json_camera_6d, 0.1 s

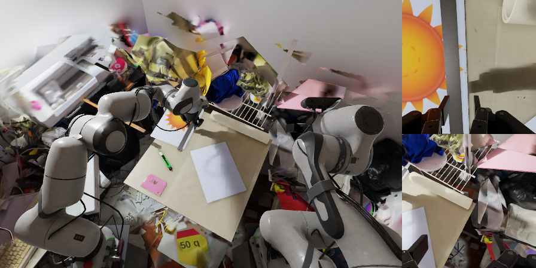R 383 -17 858, -1 4 100, 100 2 1, 88. L -52 -46 1278, -1 53 85, 91 36 -21, 37. Camera 1116, 2 -53 -85
{"right": {"position": [0.383, -0.017, 0.858], "rotation": [0.016, -0.999, 0.041, 1.000, 0.017, 0.012], "gripper": 0.088}, "left": {"position": [-0.052, -0.046, 1.278], "rotation": [0.413, -0.770, 0.486, 0.911, 0.356, -0.210], "gripper": 0.037}}

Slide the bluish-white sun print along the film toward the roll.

{"right": {"position": [0.383, -0.017, 0.858], "rotation": [0.016, -0.999, 0.041, 1.000, 0.017, 0.012], "gripper": 0.088}, "left": {"position": [-0.046, 0.023, 1.223], "rotation": [0.573, -0.693, 0.438, 0.819, 0.496, -0.288], "gripper": 0.038}}
